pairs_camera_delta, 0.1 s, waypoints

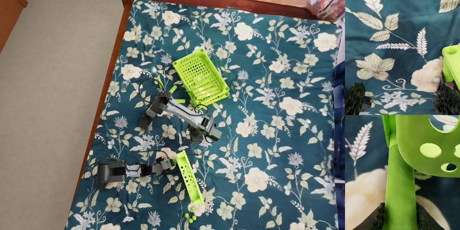R -6 306 1214, 75 -10 65, 36 89 -27, 29. L 114 123 1122, -22 34 92, 13 94 -31, 73. Camera 1265, 0 -29 -96

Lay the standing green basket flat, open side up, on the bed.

R: position x=-16 y=-1 z=+2 rotation rx=-0.5 ry=-2.1 rz=-1.9 grip=-29 | L: position x=-7 y=+44 z=+21 rotation rx=-1.0 ry=-11.2 rz=-5.0 grip=-9
